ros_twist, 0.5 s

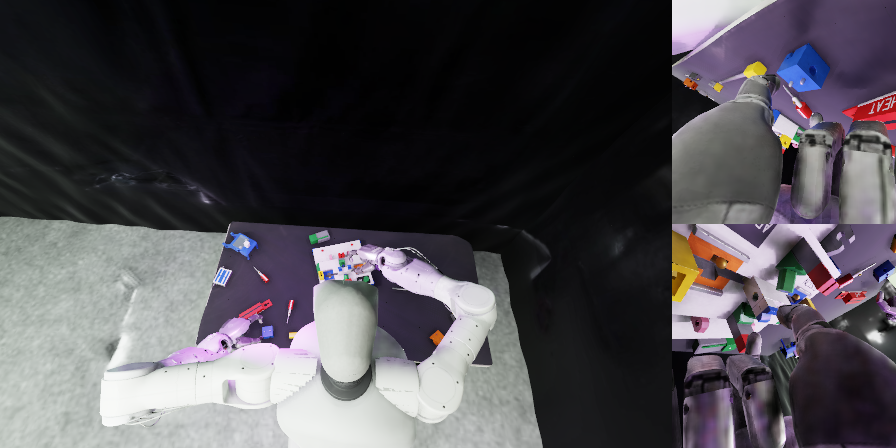R 479 -23 114, -13 48 -87, -96 -29 -2, 29, tips -40 -76 199, -36 -111 197, -18 -75 99, 1 -78 91, 19 -87 80. L 191 326 62, 12 -50 -86, 97 23 0, 52, tips -49 66 200, -47 127 200, -17 75 101, 3 76 93, 21 82 84. Camera -86 36 1324, 53 2 -85, 8 -100 2

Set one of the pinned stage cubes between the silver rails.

right_twist: {linear: {x: 0.000, y: 0.000, z: 0.000}, angular: {x: 0.00, y: 0.00, z: 0.00}}
right_gripper: {position: 0.032}
right_thumb: {thumb_x: 0.000, thumb_y: 0.000, thumb_z: 0.000}
right_index: {index_x: 0.000, index_y: 0.000, index_z: 0.000}
right_middle: {middle_x: 0.000, middle_y: 0.000, middle_z: 0.000}
right_ring: {ring_x: 0.000, ring_y: 0.000, ring_z: 0.000}
right_little: {little_x: 0.000, little_y: 0.000, little_z: 0.000}
left_twist: {linear: {x: 0.005, y: -0.028, z: -0.051}, angular: {x: 0.02, y: 0.00, z: 0.00}}
left_gripper: {position: 0.054}
left_thumb: {thumb_x: 0.000, thumb_y: 0.000, thumb_z: 0.000}
left_index: {index_x: 0.000, index_y: 0.000, index_z: 0.000}
left_middle: {middle_x: 0.000, middle_y: 0.000, middle_z: 0.000}
left_ring: {ring_x: 0.000, ring_y: 0.000, ring_z: 0.000}
left_little: {little_x: 0.000, little_y: 0.000, little_z: 0.000}
